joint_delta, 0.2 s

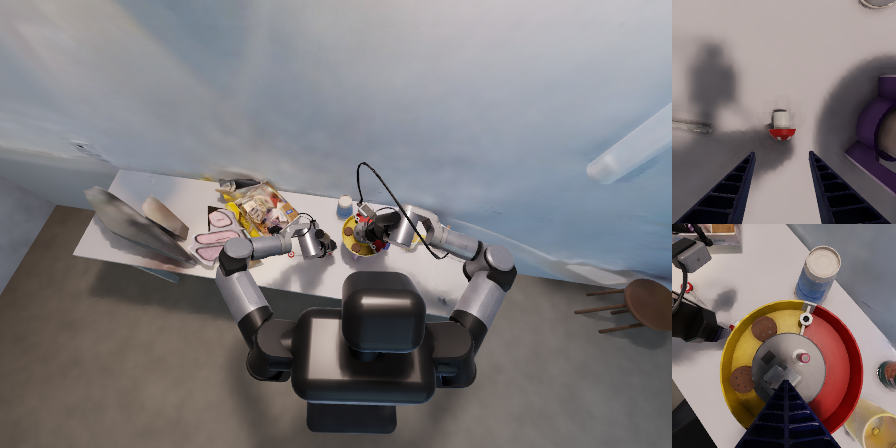R joints -73 -54 52 -113 -69 75 -61, 429 -49 247, 36 35 -86, 71 -71 0, 0. L joints -76 54 -91 -99 69 47 2, 397 113 61, 23 -18 -96, 25 -94 24, 51. Camera -1 53 1270, 40 2 -92, 2 -100 -1

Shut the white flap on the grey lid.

R499546523522539496519500 L500500500500500500500501
